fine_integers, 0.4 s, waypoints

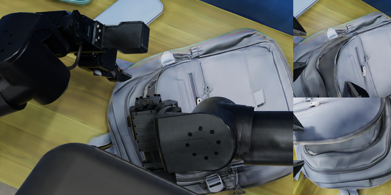R 255 43 145, 31 11 -95, -55 83 -8, 52. L 315 140 139, 15 -44 -88, -95 -32 0, 47. Camera 156 14 914, 15 7 -99, 43 -90 0
25488,4288,14482,-8332,26844,173,5162,31533,14046,13943,22778,-16330,5689,4694

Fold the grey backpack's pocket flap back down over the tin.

23973,4670,12082,-8370,26112,-113,5190,31479,13989,14006,22777,-16336,5679,4577
